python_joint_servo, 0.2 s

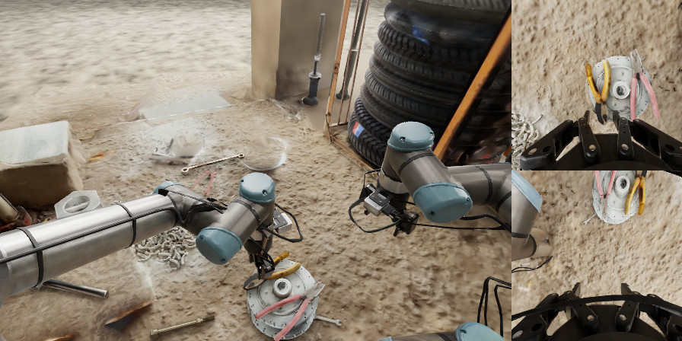R joints 90 -119 123 -100 -99 59, 310 -322 251, 9 -15 -98, 86 52 0, 85. L joints -129 -90 -116 -63 90 -149, 266 26 152, -1 0 -100, -94 -35 1, 52. Camera -142 69 855, 76 -7 -65, -9 -100 0
right.servo_j([1.575, -2.071, 2.152, -1.743, -1.724, 1.028])
right.gripper.move(0.085)
left.servo_j([-2.252, -1.577, -2.033, -1.103, 1.569, -2.605])
left.gripper.move(0.052)

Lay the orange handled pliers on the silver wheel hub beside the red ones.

left.servo_j([-2.149, -1.465, -1.954, -1.293, 1.570, -2.502])
left.gripper.move(0.082)
